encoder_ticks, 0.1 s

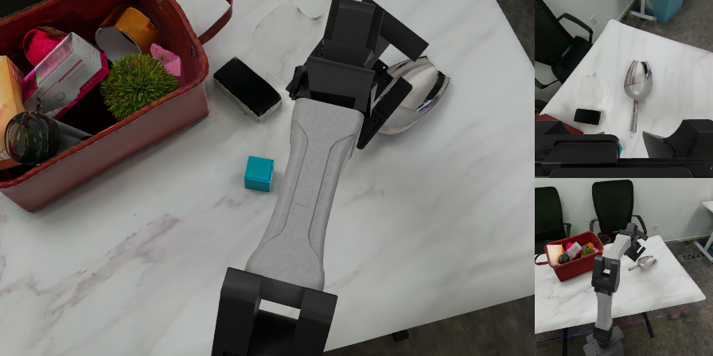R joints -51 109 102 -50 5 25, 293 -351 161, 28 -48 -83, -95 -27 -16, 74. Camera 1 -33 959, 31 -22 -93, -58 -81 0
1472,3288,3211,1480,2105,2330,74

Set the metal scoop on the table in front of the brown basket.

1433,3377,3306,1413,2118,2408,74
